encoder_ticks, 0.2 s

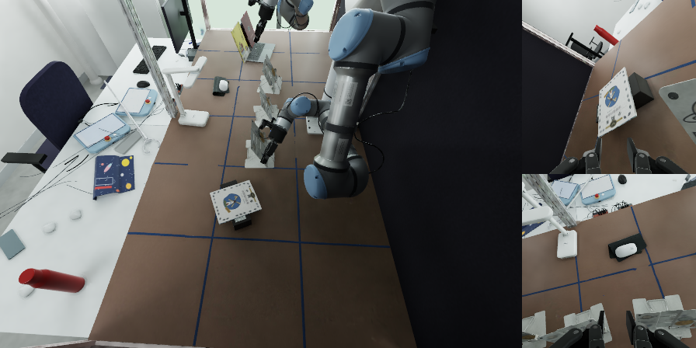R joints 44 -58 136 -117 103 76, 446 -226 379, 36 9 -93, -23 -96 -18, 34. L joints -18 -106 -119 -39 -61 -84, 386 467 159, 43 79 -44, 20 -56 -80, 40. Camera 375 1096 1008, 2 -55 -84, -100 -3 0
2551,1393,3599,718,3225,2917,34,1839,843,692,1602,1350,1087,40

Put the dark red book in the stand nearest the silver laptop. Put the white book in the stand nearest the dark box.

2677,1313,3598,672,3304,2923,34,1970,1022,703,1512,1568,1153,39
